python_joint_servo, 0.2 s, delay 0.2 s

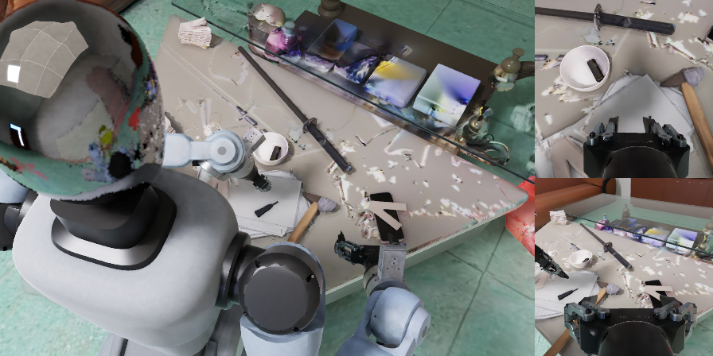R joints -113 77 71 136 19 -33 -38, 293 -325 234, 77 22 -59, 26 -96 -2, 103. L joints 12 -65 49 -99 -103 41 -62, 443 -40 76, 34 -20 -92, -51 -86 0, 42. Camera -194 -249 1163, 51 16 -84, 29 -96 0
right.servo_j([-1.976, 1.351, 1.243, 2.371, 0.325, -0.570, -0.668])
right.gripper.move(0.103)
left.servo_j([0.217, -1.129, 0.863, -1.728, -1.802, 0.723, -1.074])
left.gripper.move(0.042)

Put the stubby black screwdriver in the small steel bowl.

left.servo_j([0.163, -1.076, 1.035, -1.849, -1.796, 0.683, -1.028])
left.gripper.move(0.045)
